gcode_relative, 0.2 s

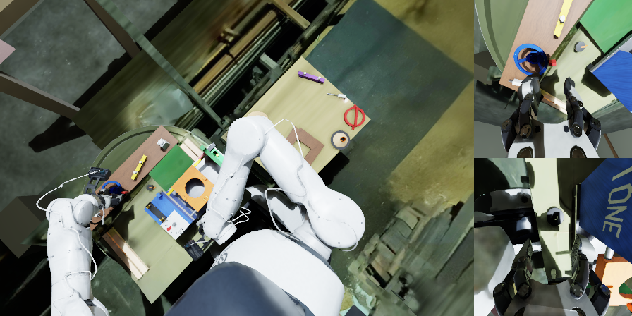R 185 63 130, 1 34 -94, 100 -8 -2, 77. L 550 219 167, 8 -12 -99, -79 -61 1, 44. Camera 231 -151 1132, 7 -8 -99, -73 -68 0

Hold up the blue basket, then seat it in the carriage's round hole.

T1 G91 G1 X0.0 Y3.6 Z-4.1 A0.8 B-0.3 C-0.3 S77.7
T2 G91 G1 X0.0 Y0.0 Z0.0 A0.0 B0.0 C0.0 S42.1
